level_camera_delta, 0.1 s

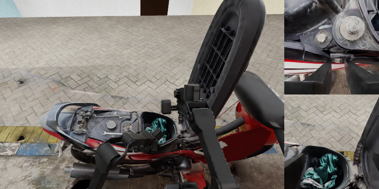R 175 536 446, -7 63 77, 100 2 8, 86. L -16 874 360, -26 92 28, 97 25 7, 16. Camera 1041, 0 73 69, 100 -1 0

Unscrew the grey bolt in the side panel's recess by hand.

R500500500500500500500 L499503501500500501499
